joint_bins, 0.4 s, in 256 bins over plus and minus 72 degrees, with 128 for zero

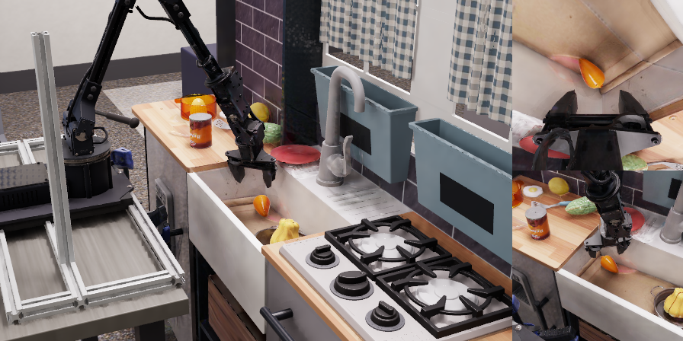R joints -2 26 35 53 19 -92, 321 27 121, 30 23 -93, -66 75 -3, 53. Camera -195 -1134 697, 37 83 -41, 91 -41 0

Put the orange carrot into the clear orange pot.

129 139 121 127 128 128 255
